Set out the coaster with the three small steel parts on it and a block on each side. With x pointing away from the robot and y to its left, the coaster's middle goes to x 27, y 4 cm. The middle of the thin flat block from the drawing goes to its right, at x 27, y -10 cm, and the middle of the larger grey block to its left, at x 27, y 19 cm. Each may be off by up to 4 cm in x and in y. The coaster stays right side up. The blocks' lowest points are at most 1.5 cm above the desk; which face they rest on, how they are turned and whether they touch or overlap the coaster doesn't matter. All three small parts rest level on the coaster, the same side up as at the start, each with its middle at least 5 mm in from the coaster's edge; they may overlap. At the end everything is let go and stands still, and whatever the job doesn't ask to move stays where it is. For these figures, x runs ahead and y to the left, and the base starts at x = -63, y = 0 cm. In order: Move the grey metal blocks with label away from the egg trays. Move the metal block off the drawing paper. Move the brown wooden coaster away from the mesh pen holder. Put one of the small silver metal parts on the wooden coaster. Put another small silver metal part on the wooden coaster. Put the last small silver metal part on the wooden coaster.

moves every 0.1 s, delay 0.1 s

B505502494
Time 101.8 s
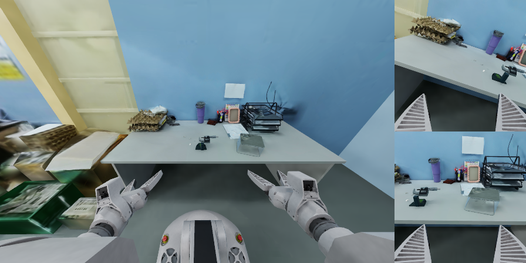C530 R575599337502536593600496500119e553557177 L446603336499538592594468514119e460558175 E500530

B509503493
B514504492
B518505491
B520506490
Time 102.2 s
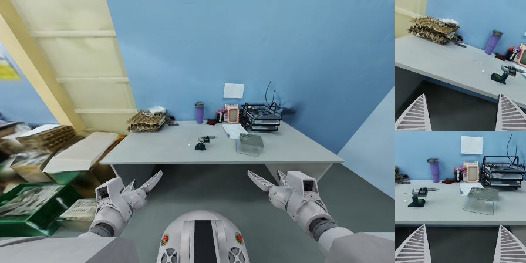C530 R575599338502536593600496500119e552557177 L446603337499538592594468514119e460558175 E500530

B521506490
B521506490
B521507490
B521507490
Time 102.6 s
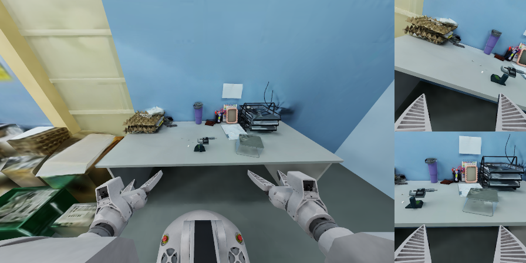C530 R571603335502536593600496499119e548561174 L442607334499538592594468514119e456562172 E500530

B521507490
B521507490
B521506490
B521506490
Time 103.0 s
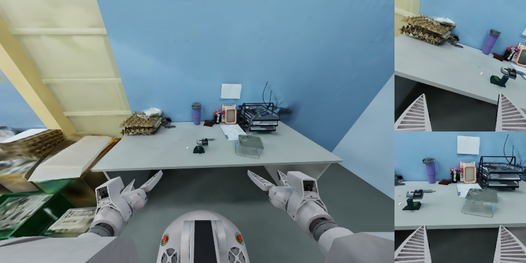C530 R574603332504536593600496497119e548562172 L445608334501538592594468512119e456563172 E500530

B521506490
B520507491
B520507491
B520507490
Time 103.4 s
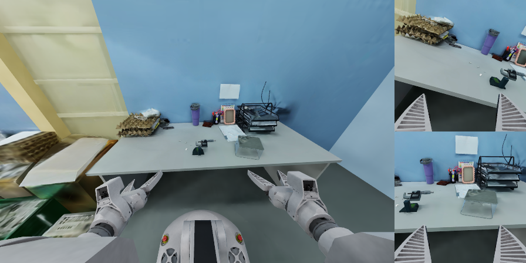C530 R576603337503536593600496499119e552561176 L447607337500538592594468513119e459562175 E500530

B521507490
B521506490
B521506490
B521506490
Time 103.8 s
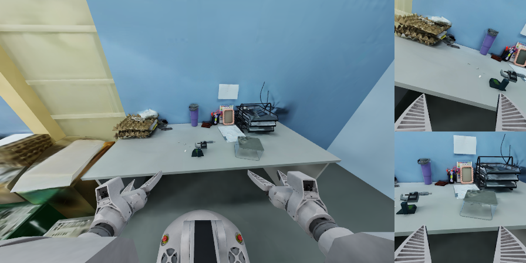C530 R576605335502536593600496499119e552563174 L447609334500538592594468514119e460564173 E500530

B521507490
B520507490
B520507491
B520507490
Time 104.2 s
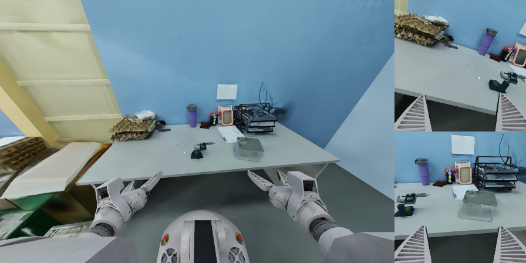C530 R572604334504536593600496497119e545562173 L443608336502538592594468512119e453563174 E500530

B521507490
B521507490
B521507490
B521506490
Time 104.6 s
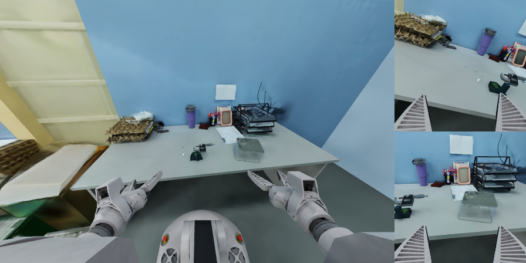C530 R575600332503536593600496498119e550558171 L446604332501538592594468513119e458559170 E500530

B521506490
B520506490
B520507490
B520507490
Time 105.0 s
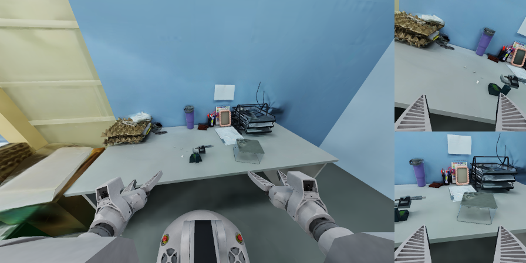C530 R574605333502536593600496499119e551564172 L445610333500538592594468514119e458565171 E500530

B521507490
B521507490
B521507491
B521507491
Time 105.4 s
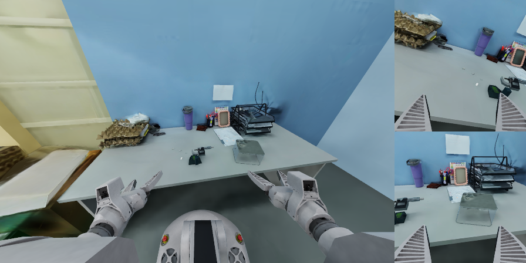C530 R571608338501536593600496500119e550566177 L442612336499538592593468515119e458567174 E500530

B521507490
B520506490
B520506490
B520506490
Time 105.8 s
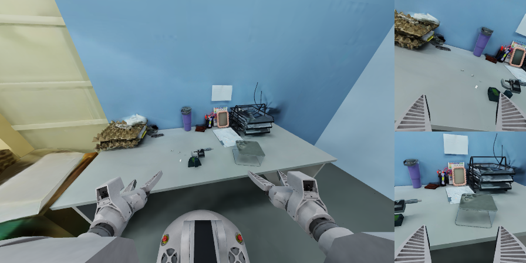C530 R575603337502536593600496499119e551562177 L446608337500538592594468514119e459563175 E500530

B520507490
B520507490
B521507490
B521507490
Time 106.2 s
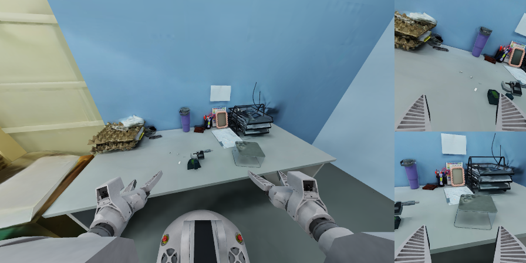C530 R578608335502536593600496499119e554566174 L449612335500538592594468513119e462567173 E500530

B521507491
B521507491
B520507490
B520507490
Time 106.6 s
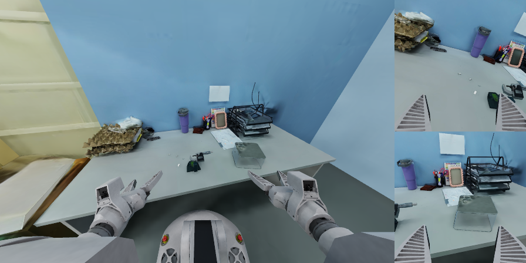C530 R575605335503536593600496499119e550564175 L446610335500538592594468513119e458564174 E500530

B520507490
B520506490
B521506490
B521506490
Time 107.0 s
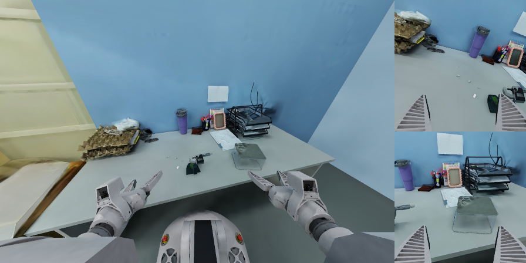C530 R573603336503536593600496498119e548562176 L444608337501538592594468513119e456563175 E500530

B521507490
B521507490
B520507490
B520507491
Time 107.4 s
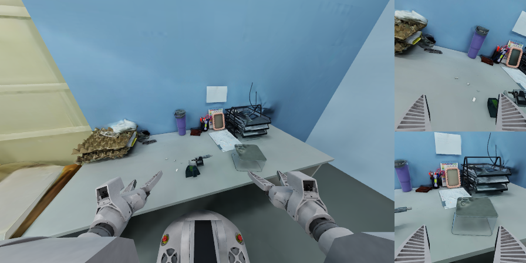C531 R573601336503536593600496498119e548559175 L444605336500538592594468513119e456560174 E500530

B520506490
B520506490
B520506490
B521506490
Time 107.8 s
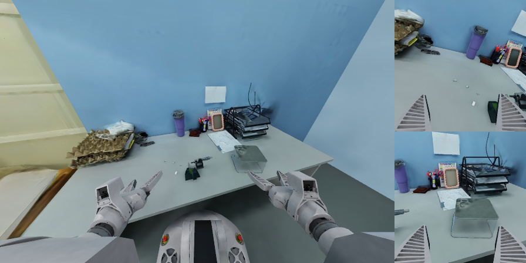C531 R571605336503536593600496498119e546564175 L441609336500538592594468513119e454564174 E500530

B521506491
B521506490
B521506490
B521506490
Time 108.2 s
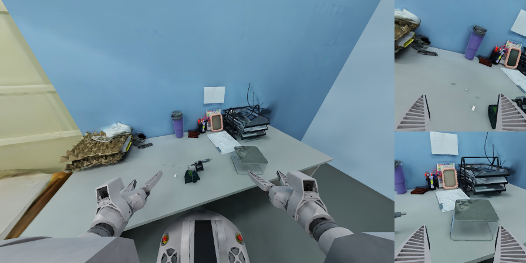C530 R578604337504536593600496498119e552562176 L449608338501538592594468512119e460563176 E500530

B521506490
B521505490
B521505490
B521505490
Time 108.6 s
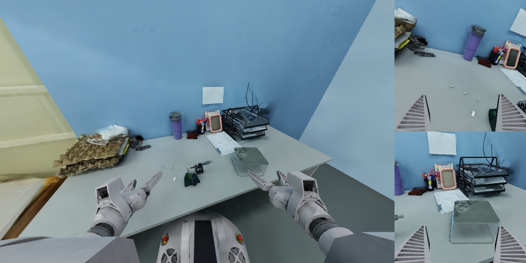C530 R575603333503536593600496498119e550561172 L446607333500538592594468513119e458562171 E500530

B521505491
B521505491
B521504490
B521504490
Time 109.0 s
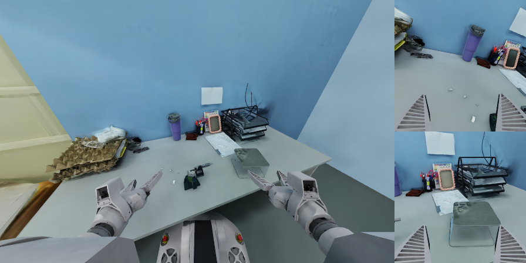C530 R573604335504536593600496498119e547562174 L444608336501538592594468512119e455563174 E500530

B521504490
B521504490
B521504490
B521504490
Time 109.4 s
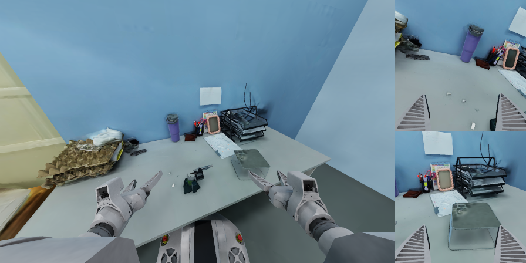C530 R575604335503536593600496498119e549563174 L445609335501538592594468513119e457564174 E500530

B521504490
B521504491
B521504490
B521504490
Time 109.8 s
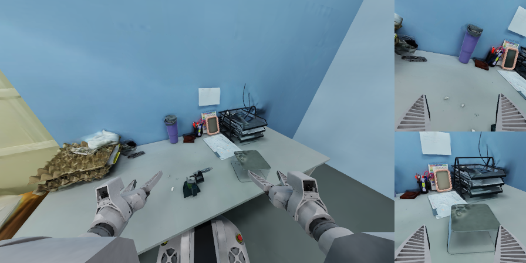C530 R568603333503536593600496498119e543562173 L439608334501538592594468513119e451562172 E500530

B521504490
B521505490
B521505491
B521505490
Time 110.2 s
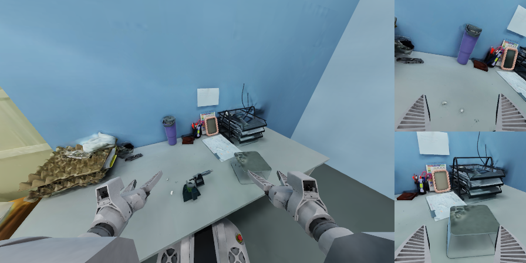C530 R577601332503536593600496498119e552559171 L448605333501538592594468512119e460560171 E500530

B521504490
B522504490
B522504490
B522504490
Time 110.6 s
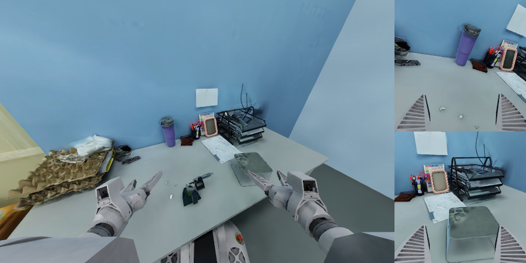C531 R574602334503536593600496498119e549561174 L445607335501538592594468513119e457561173 E500530

B522504490
B516503493
B511502496
B507501498
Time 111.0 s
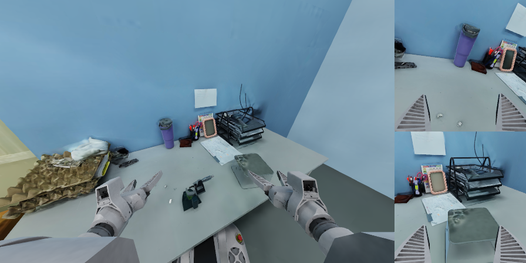C530 R574602336502536593600496499119e551561175 L445607335500538592594468514119e459561173 E500530

hold
hold
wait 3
L496502503498502501500
L493503507497503503500
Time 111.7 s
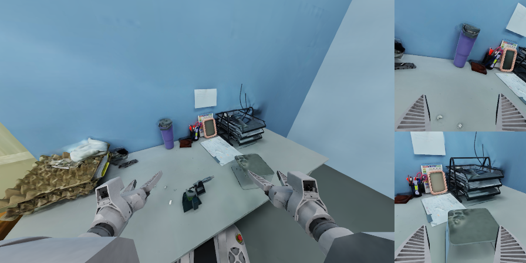C530 R576607334502536593600496500119e553565173 L446612333500540592594469514119e458569173 E500530

L488503516495507505493e461541525
L481505522492510508493e445557544
L481503528491512510490
L480502531491512509494
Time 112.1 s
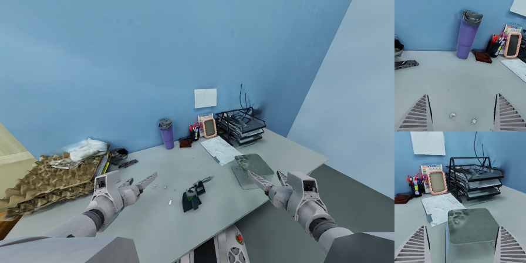C530 R576607334502536593600496500119e553565173 L437617338505552585598480506109e443583185 E500530

L488498523495508506500
L486498522495508506494e436499541
L480506523492510508494e406470539
L476507518492508509500e420468532
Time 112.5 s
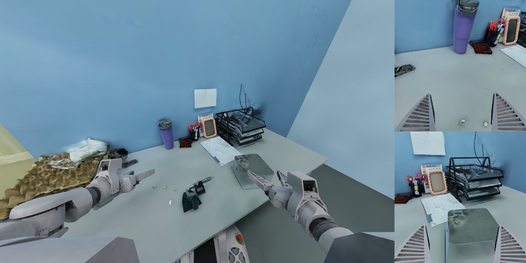C530 R576607334502536593600496500119e553565173 L433619346512560579599486496100e421590205 E500530

L471505521491509510494e425459541
L470507524491511511494
L477504518494507508500
L481504517493507508494e464457532
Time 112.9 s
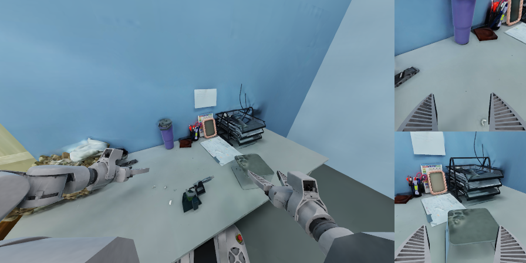C530 R576607334502536593600496500119e553565173 L423622353513570570599497485094e395575220 E500530

L478508520490510509494e459440541
L478503518494507508500
L478502518494507508494
L478508521491510508494e482435542
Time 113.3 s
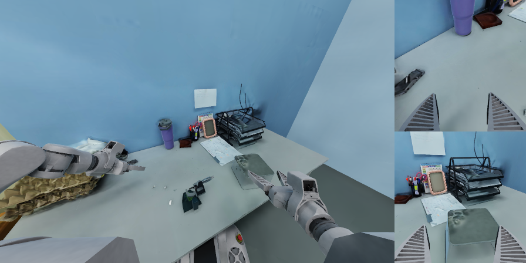C530 R576607334502536593600496500119e553565173 L417626358514580559596503473085e384556233 E500530

L479500519495506507500e488444532
L477501519494507508494
L478510519490510508494
L476497522496507508500
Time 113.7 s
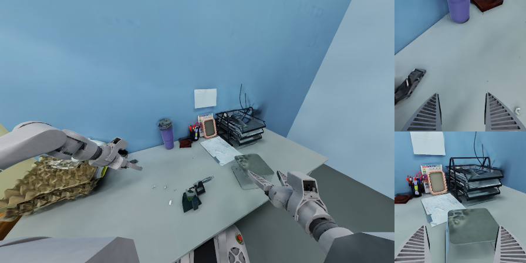C530 R576607334502536593600496500119e553565173 L410631363514587547592506462078e381539246 E500530

L475490527497507509494e504485534
L477501525492510509494
L479489532495508507500e502517541
L477484543494511509494e506517554
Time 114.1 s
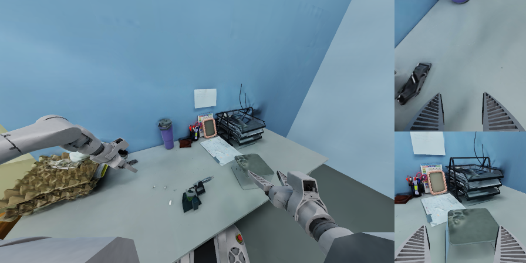C530 R576607334502536593600496500119e553565173 L400637365509593537588511453070e382532260 E500530

L476485548492513510494e513513565
L484483543494511508500e513506555
L483482544493512509494e517498557
L485482543495511507494e520493552
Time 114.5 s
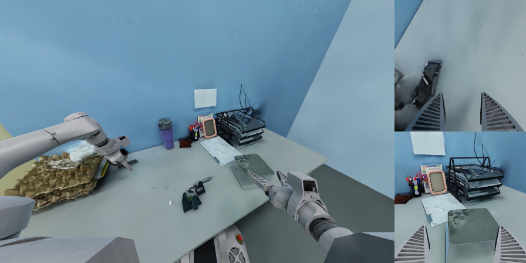C530 R576607334502536593600496500119e553565173 L391640372503597524580512442063e385536274 E500530

L491483537498508504500
L491492525498506504495
L492498518497506504495
L494499514497505503500
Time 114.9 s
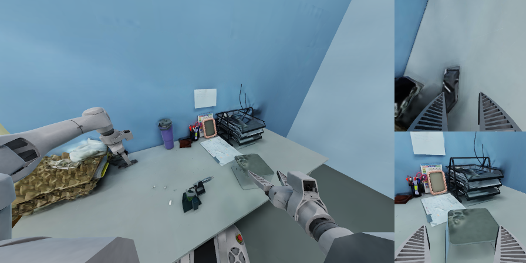C530 R576607334502536593600496500119e553565173 L384637383496599517572514432053e392534291 E500530

L496499512497504502500e514488520
L496500509498503502500e513486518
L496492514500503502500
L498495510
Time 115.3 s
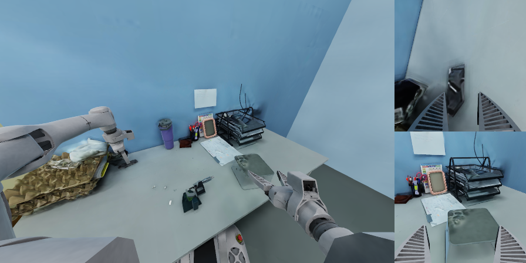C530 R576607334502536593600496500119e553565173 L382638385494599513568513428053e396532297 E500530

L499499507499502501500
L497501504498502501500
L498501505498503501500
L498501505499503502500e510490510
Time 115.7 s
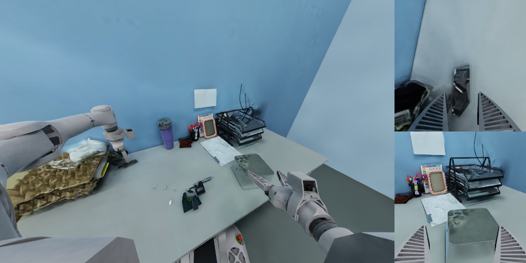C530 R576607334502536593600496500119e553565173 L380638387493599510566513426053e400530301 E500530

L500500503e506490506
L500491508
L501497503
hold
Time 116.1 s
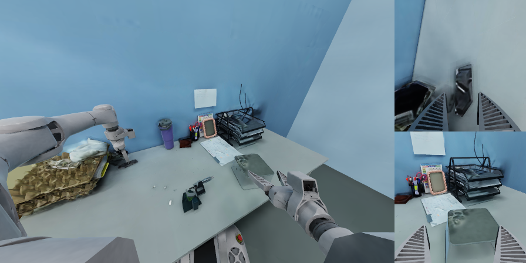C530 R576607334502536593600496500119e553565173 L380638388491599510565513425053e401528303 E500530

hold
L501507500
L500514500
L500521499499501499500
L501523499
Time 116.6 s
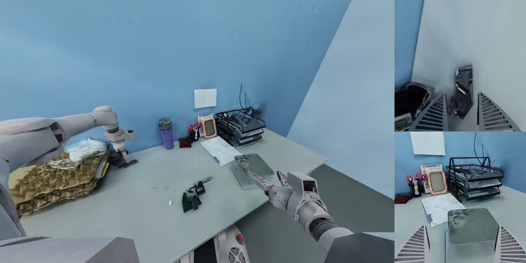C530 R576607334502536593600496500119e553565173 L379641388492599511565513425053e402530304 E500530

L501520499
L501516499
L501512499
L502509500e504498503
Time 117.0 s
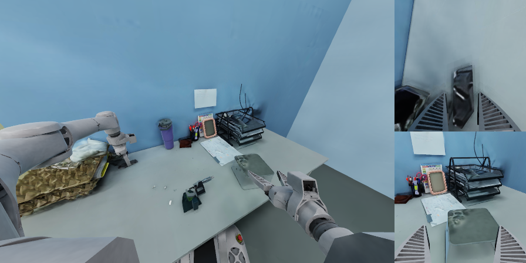C530 R576607334502536593600496500119e553565173 L379648388492599510564513425053e404533306 E500530

L501507500e503496503
L500500504
L501500502501501500490
L501500501500501500490
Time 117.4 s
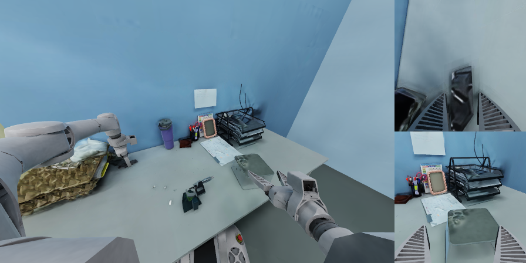C530 R576607334502536593600496500119e553565173 L379650388492599510564513424048e406533307 E500530

L500501500500500500481
L501501500500500500481
L500500499500500500481
L500500499500500500490
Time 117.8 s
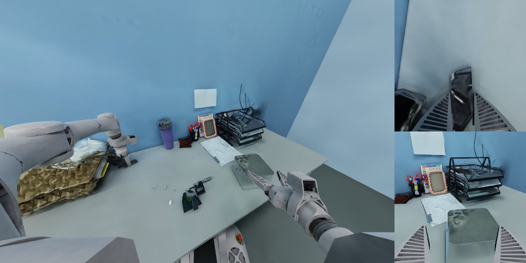C530 R576607334502536593600496500119e553565173 L380651388492599510564513424036e405533307 E500530

L500500499500500500490
L500498500500500500490
L500496500
L505491497
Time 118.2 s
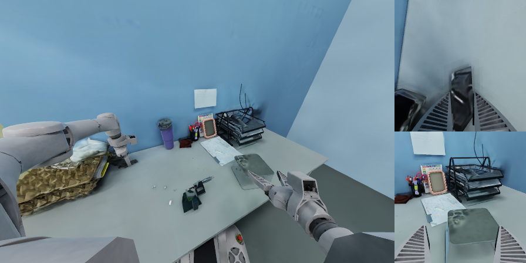C530 R576607334502536593600496500119e553565173 L380650388493599510564513424036e405532306 E500530

L510486495
L510486495
L508489496e494487495
L504494498e498489498
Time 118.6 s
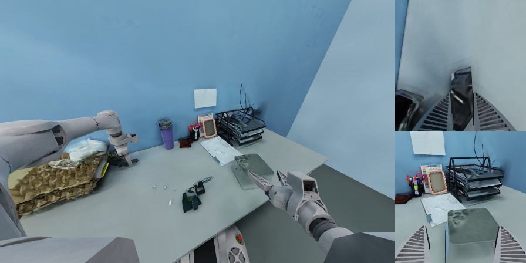C530 R576607334502536593600496500119e553565173 L383647386493599510564512424036e402530304 E500530

L500491504
L500495503
L500498501
hold
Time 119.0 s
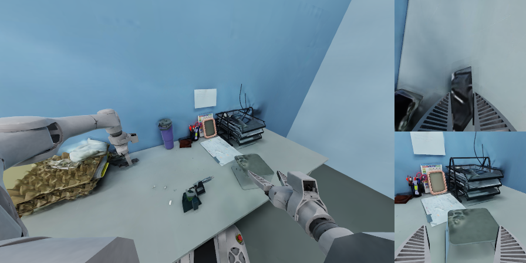C530 R576607334502536593600496500119e553565173 L384645386492599510564513424036e401528303 E500530

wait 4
L506500496
L513500493
L523500489
L530499487
L527499487
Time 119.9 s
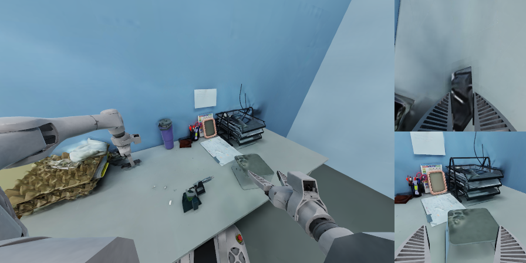C530 R576607334502536593600496500119e553565173 L391645383492599510564513424036e399527301 E500530

L526500486
L530500485
L533501483
L532501483
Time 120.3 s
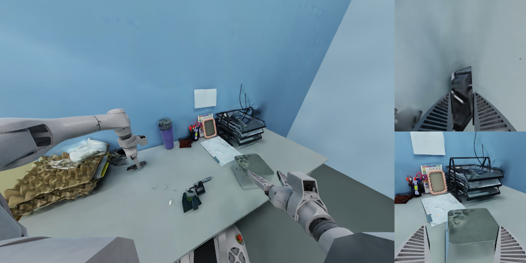C530 R576607334502536593600496500119e553565173 L405644377493599511564513424036e397527298 E500530

L532501483
L531501484
L519502489
L516505490
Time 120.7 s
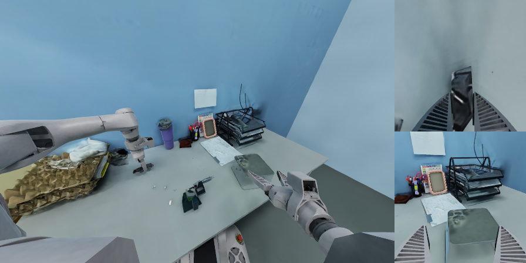C530 R576607334502536593600496500119e553565173 L416644372493599510564513424036e396528298 E500530

L518505491
L519506489
L515505491
L511504493e504491505
